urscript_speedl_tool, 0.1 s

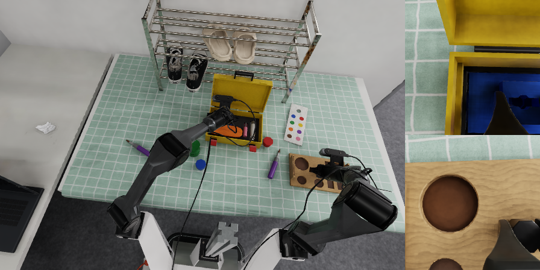R 515 882 343, 7 90 42, 99 0 -17, 26. L 115 876 602, 7 84 53, 99 2 -15, 36. Camera 910, 2 87 50, 100 -3 0

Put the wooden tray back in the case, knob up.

speedl(in_tool([0.000, 0.000, 0.000, 0.00, 0.00, 0.00]), a=5) # right
rq_move(255) # right
speedl(in_tool([0.000, 0.000, 0.000, 0.00, 0.00, 0.00]), a=5) # left
rq_move(255) # left
